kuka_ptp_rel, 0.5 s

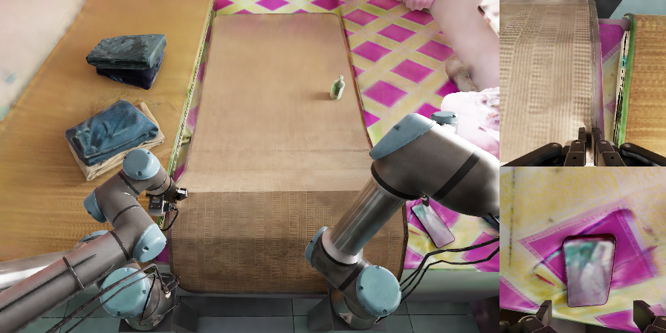R joints 44 -73 112 -112 -121 121, 314 -659 99, -54 -17 -83, 31 -95 0, 88. L joints 43 -127 142 -112 -83 -45, 295 258 176, 18 0 -98, 2 100 1, 9. Camera -141 -6 1053, 54 1 -84, -1 -100 -1

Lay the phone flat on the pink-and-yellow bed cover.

R: PTP_REL {A1 0.02, A2 -5.07, A3 -7.82, A4 12.91, A5 0.00, A6 0.02}
L: GRIP(0.1)
